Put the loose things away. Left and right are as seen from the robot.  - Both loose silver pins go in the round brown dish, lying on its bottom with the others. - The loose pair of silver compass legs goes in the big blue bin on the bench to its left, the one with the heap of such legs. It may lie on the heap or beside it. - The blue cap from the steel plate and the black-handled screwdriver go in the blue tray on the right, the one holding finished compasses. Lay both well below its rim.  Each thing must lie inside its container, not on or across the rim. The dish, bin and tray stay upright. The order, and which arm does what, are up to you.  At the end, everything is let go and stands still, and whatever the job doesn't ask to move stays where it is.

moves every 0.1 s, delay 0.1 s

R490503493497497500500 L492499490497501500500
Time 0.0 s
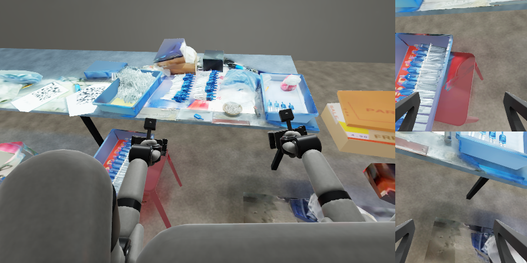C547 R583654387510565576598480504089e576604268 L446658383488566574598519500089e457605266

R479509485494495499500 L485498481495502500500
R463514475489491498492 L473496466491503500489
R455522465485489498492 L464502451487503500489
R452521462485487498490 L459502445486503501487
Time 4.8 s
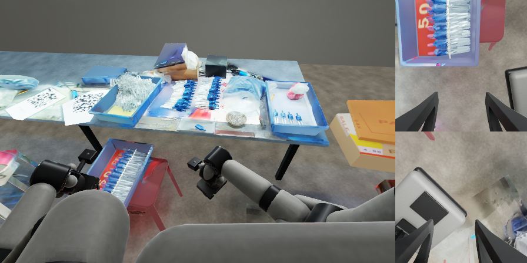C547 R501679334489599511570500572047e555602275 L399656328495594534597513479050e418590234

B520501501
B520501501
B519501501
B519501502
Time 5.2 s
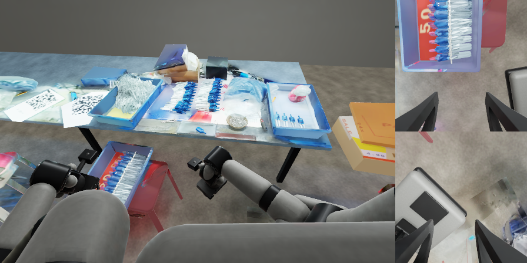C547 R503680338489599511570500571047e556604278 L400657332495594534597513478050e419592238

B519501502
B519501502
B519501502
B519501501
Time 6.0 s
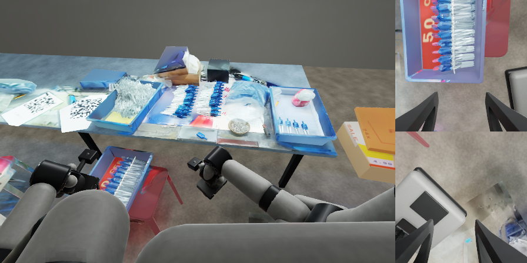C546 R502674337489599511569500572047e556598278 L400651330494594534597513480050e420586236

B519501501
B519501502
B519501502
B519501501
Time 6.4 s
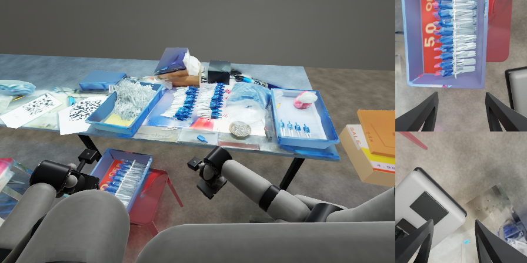C547 R505678339489599511569500573047e559601279 L402655331494594534597513480050e423589237

B520501501
B520501502
B520501502
B519501502
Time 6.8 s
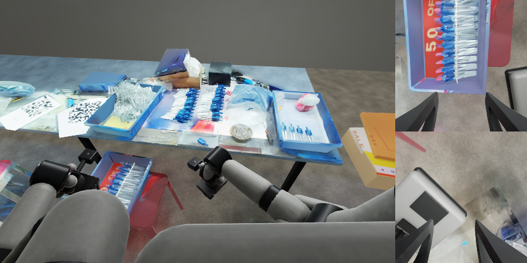C547 R503676342489599511568500573047e558599283 L400653334494594534597513481050e422587240

B519501501
B519501501
B519501501
B519501502
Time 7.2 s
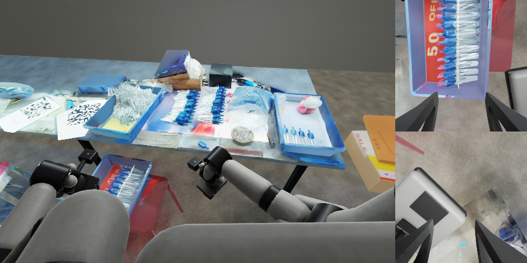C547 R506675338489599511570500572047e559599278 L403652332495594534597513479050e423587238

B519501502
B519501501
B519501501
B519501502
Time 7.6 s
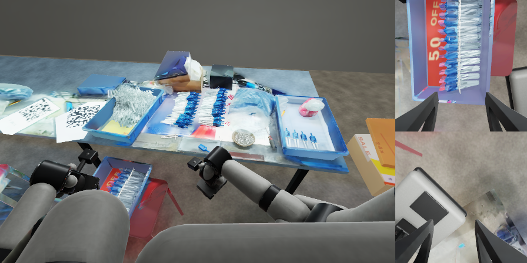C547 R503681337489599511569500572047e557605277 L400658330494594534597513480050e420593236

B519501502
B519501501
B519501501
B519501501
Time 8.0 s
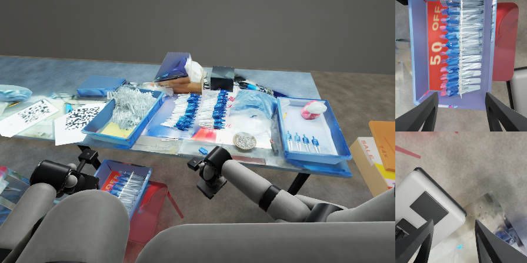C546 R501675338489599511569500573047e555599279 L398652330494594534597513480050e419587236

B519501502
B519501502
B520501502
B520501501
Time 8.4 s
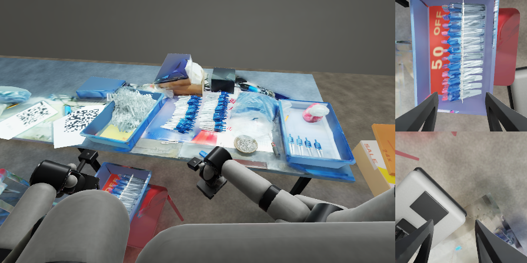C547 R503677339489599511569500572047e557601279 L400654332494594534597513479050e420589238

B520501501
B519501501
B519501502
B519501502
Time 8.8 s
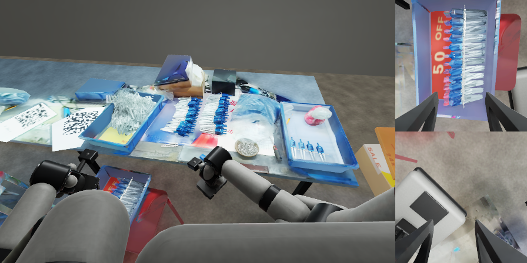C546 R506674339489599511570500572047e559598279 L403651333495594534597513479050e422586239

B519501501
B519501501
B519501501
B519501502
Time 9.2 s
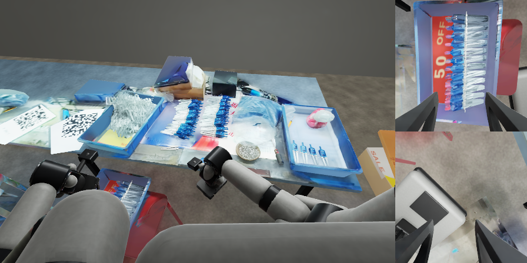C546 R505670340489599511570500572047e558594281 L402647334495594534597513479050e422582240

B519501502
B519501502
B519501502
B519501501
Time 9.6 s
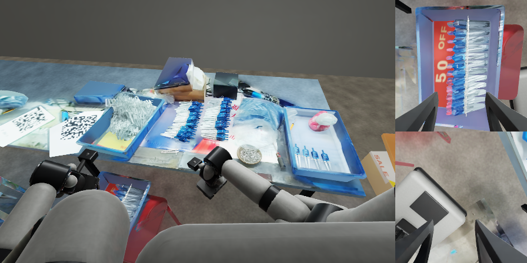C546 R503677344489599511569500572047e557601285 L401654338494594534597513479050e420589243

B519501501
B519501501
B519501501
B519501502
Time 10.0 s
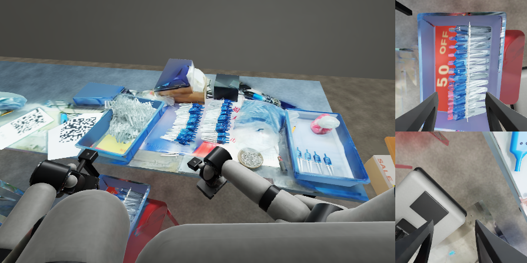C546 R502671337489599511569500572047e556595277 L400648330494594534597513479050e419583236

B520501502
B520501502
B520501501
B519501501
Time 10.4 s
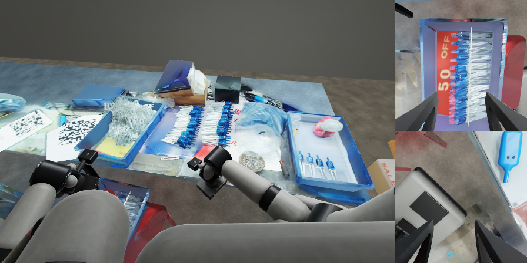C546 R504677338489599511569500572047e558601279 L402654331494594534597513480050e422589237

B519501501
B519501502
B519501502
B519501502
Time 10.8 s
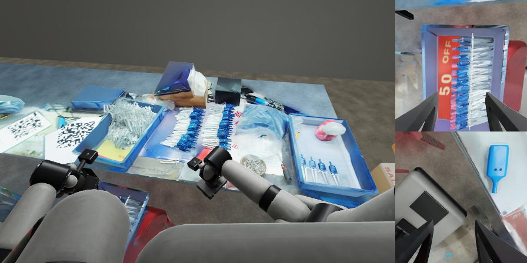C547 R502674337489599511569500572047e556598278 L399652330494594534597513479050e420586236

B519501502
B519501501
B519501501
B519501501
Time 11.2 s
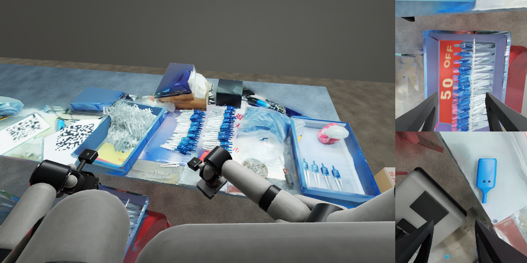C547 R505677337489599511569500572047e558601278 L402655331494594534597513479050e422589237

B519501501
B519501502
B519501502
B520501502
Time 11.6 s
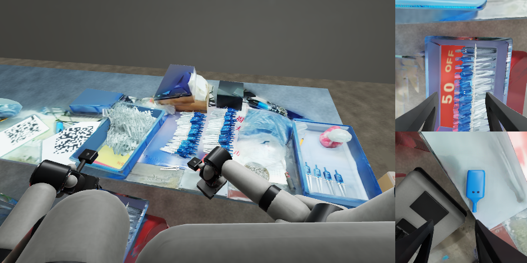C546 R506671337489599511569500572047e560595278 L403648330494594534597513480050e424582236

B520501501
B520501501
B519501501
B519501502
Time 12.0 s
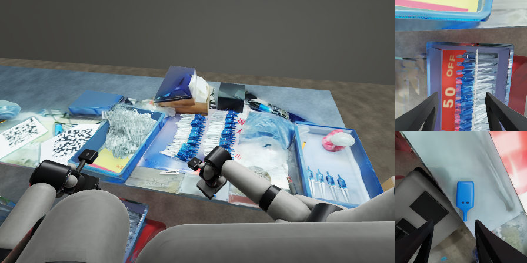C547 R503678335489599511569500572047e556602275 L400655328494594534597513480050e420590233

B519501502
B514501501
B509501500
hold
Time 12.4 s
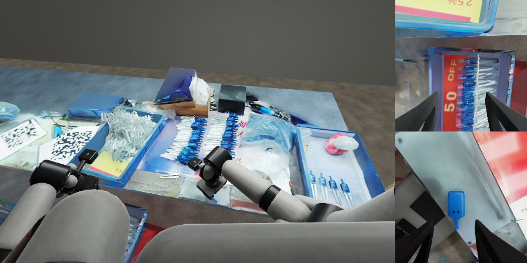C547 R504675338489599511569500572047e558598278 L402652331494594534597513480050e422586236

hold
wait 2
R500503500
R500506499
R499506499
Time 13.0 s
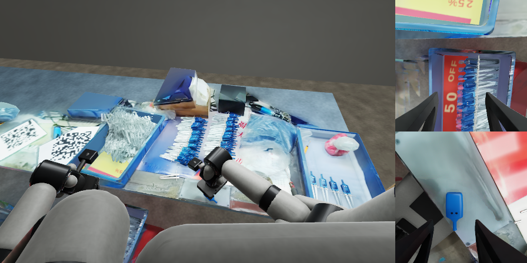C546 R505673337489599511570500572047e558596278 L402649331494594534597513479050e422584237

R497505500
R498507500
R496506500
R495505500499499501500e498496505
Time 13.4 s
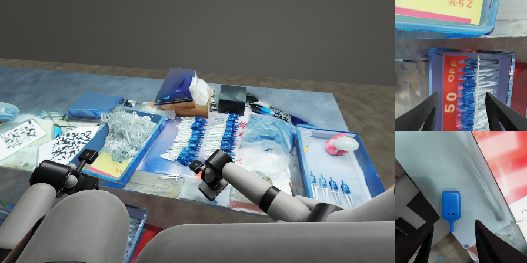C546 R506675337491599511569499572047e558596278 L402649331494594534597513479050e422584237

R494505500e498496506
R497504502
R495503503
R494504502
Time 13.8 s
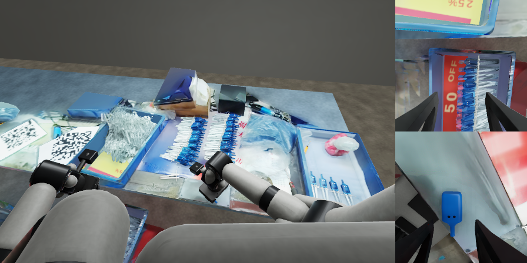C546 R506678336490599509569501572047e558595279 L402649331494594534597513479050e422584237

R495504501
R495504502
R496505502
R496504502
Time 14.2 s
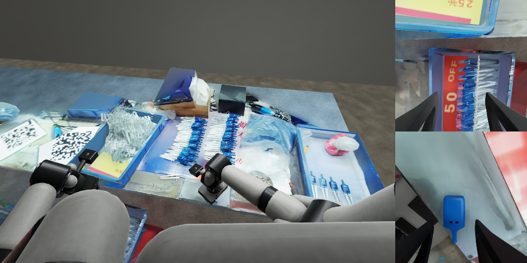C546 R506681336490599508569501572047e557595279 L402649331494594534597513479050e422584237

R496504502
R496505502
R496504501
R496503501
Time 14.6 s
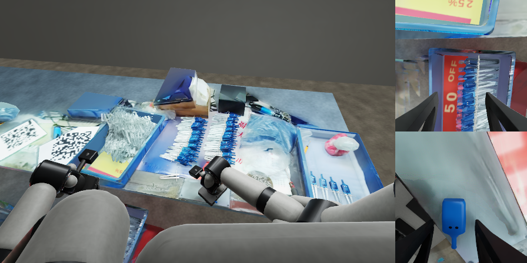C546 R506683336490599509569500573047e556595280 L402649331494594534597513479050e422584237

R495502502
R496502502
R496502502
R500500500500500500500
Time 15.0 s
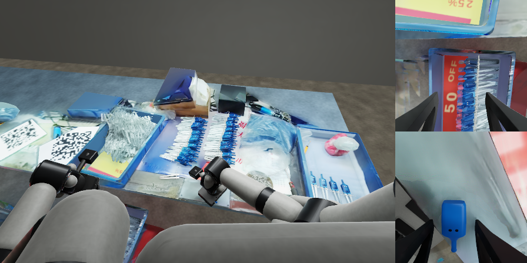C546 R506684336491599509568500573047e555594280 L402649331494594534597513479050e422584237

hold
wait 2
R498499500500500500494
R499499500500500500494
R499499500500500500460
